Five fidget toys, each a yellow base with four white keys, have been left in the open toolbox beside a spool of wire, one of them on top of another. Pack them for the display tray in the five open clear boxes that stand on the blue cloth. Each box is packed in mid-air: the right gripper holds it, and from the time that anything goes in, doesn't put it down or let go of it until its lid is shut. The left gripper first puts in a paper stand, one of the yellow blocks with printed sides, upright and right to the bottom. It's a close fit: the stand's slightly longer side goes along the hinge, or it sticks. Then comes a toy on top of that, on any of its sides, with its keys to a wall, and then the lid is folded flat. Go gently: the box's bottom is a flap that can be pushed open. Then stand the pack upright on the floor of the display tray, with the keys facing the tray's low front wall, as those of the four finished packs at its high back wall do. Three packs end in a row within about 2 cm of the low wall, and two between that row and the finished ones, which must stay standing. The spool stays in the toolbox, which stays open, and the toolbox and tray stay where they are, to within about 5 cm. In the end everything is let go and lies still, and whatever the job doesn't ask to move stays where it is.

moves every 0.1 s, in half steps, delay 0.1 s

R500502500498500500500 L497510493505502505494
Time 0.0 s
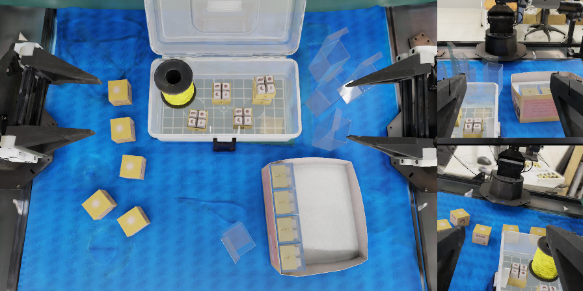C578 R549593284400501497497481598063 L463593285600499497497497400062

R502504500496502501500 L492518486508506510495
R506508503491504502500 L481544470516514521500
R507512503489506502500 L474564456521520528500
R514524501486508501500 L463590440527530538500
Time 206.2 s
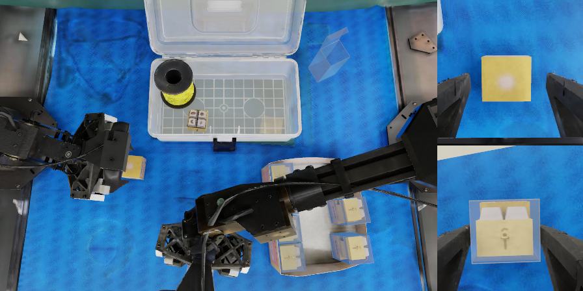C578 R497646227490591459402497517051 L459651274541591496492500400056

R540404505509442518490 L493516505501500506500
R573410514515424517490 L493516505
R598416519517416516490 L495516505
R626430524517412509490 L495516505
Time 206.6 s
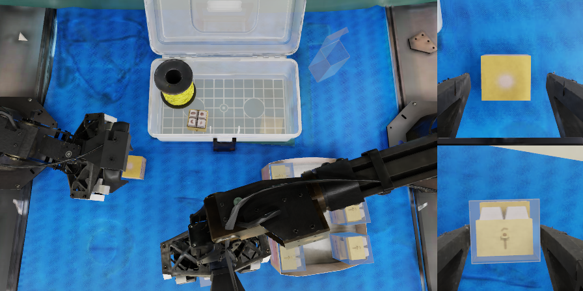C578 R507628230495593464405484472051 L459651273541591496492499400056

R639444528518414503490 L493516505
R645460531517414497490 L493516505
R648470534516412493490 L495514505
R642486533515410487490 L493516505
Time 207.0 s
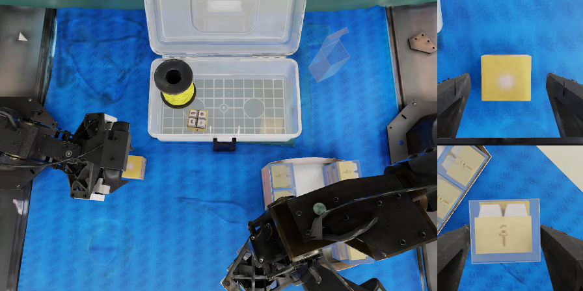C578 R530618234508597475437486424051 L459651273541591496492499400056

R636498532514408482490 L493516505
R612520529513412474490 L493516505
R591538523514416468490 L493516505
R560556517512436468490 L495514505
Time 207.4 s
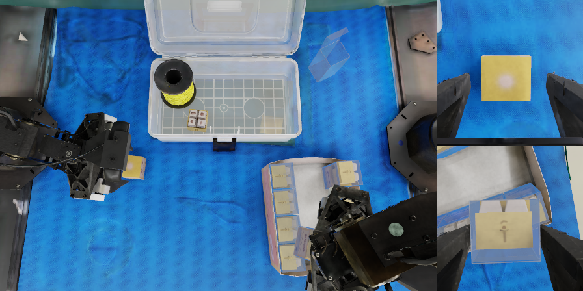C578 R550617238525596492488495401051 L459651273541591496492499400056

R539574511512456468490 L493516505
R522586510510478471490 L495512505
R517588509507492475490 L495512505
R513574507506498481490 L497512506
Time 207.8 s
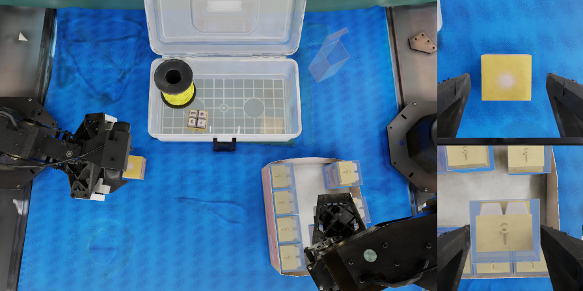C578 R553627239536593502507499400051 L459651274540591496492499400056

R511558506505500483490 L495512505
R509540508505502487490 L495512505
R511530508505502487490 L495512503
R511524508504502489490 L495510503
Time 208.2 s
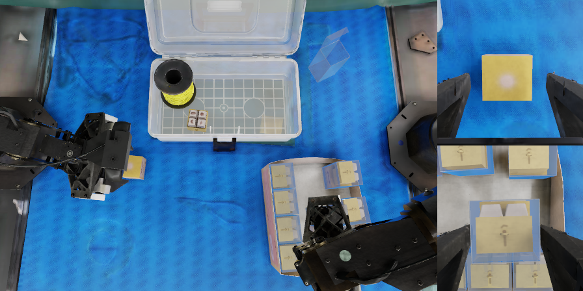C578 R553631239538592502508499400051 L459652274540591496492499400056

R513522509504502489490 L495512503
R511522508504502489490 L495512503
R511520508504502489490 L495510503
R509520508504502489490 L495510503
R511520508504502489490 L495510503
R511520508504502489490 L495510503
R511520508504502489490 L495510503
R511520508504502489490 L495508503
R511520508504502489490 L497506504
